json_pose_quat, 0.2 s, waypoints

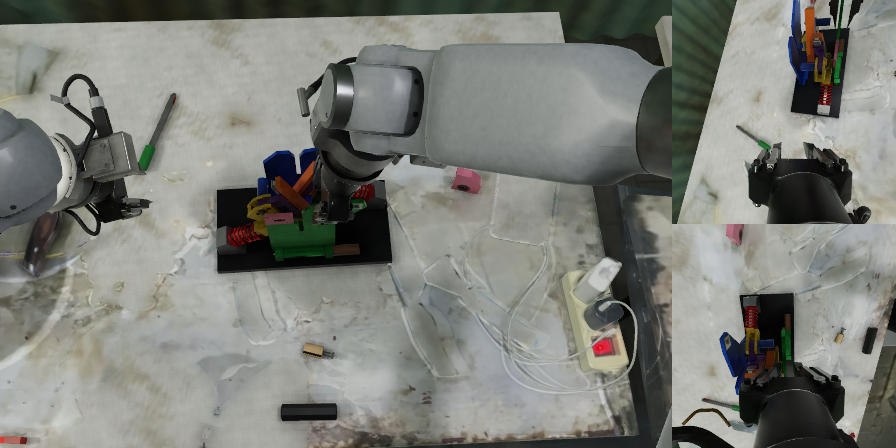R 452 3 151, 1 26 -97, -100 0 -1, 18. L 501 226 149, 33 -18 -93, -94 -19 -29, 36. Camera 119 -7 996, 35 -2 -94, -5 -100 0
{"right": {"position": [0.452, 0.003, 0.151], "rotation": [0.097, -0.701, 0.701, 0.087], "gripper": 0.018}, "left": {"position": [0.501, 0.226, 0.149], "rotation": [0.037, -0.750, 0.634, -0.187], "gripper": 0.036}}

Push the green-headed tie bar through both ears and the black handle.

{"right": {"rotation": [0.097, -0.701, 0.702, 0.087], "gripper": 0.019}, "left": {"position": [0.529, 0.250, 0.145], "rotation": [0.024, -0.853, 0.497, -0.157], "gripper": 0.038}}
